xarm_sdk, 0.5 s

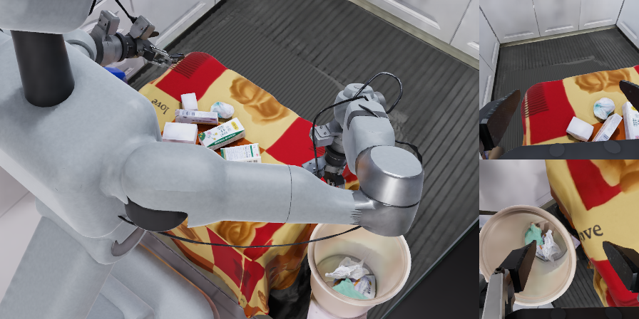R 388 -306 601, -26 -3 -97, 47 87 -15, 76. L 425 210 769, 81 -13 -57, -15 -99 1, 100. Camera -207 -530 1810, 39 32 -86, 63 -78 0
right.set_servo_cartesian([387.5, -306.1, 600.6, -171.2, -12.2, 149.6])
right.set_gripper_position(640)
left.set_servo_cartesian([424.8, 210.3, 768.5, 178.9, -55.1, -7.5])
left.set_gripper_position(850)

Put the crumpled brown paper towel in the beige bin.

right.set_servo_cartesian([376.0, -237.3, 631.8, -172.5, -12.4, 153.0])
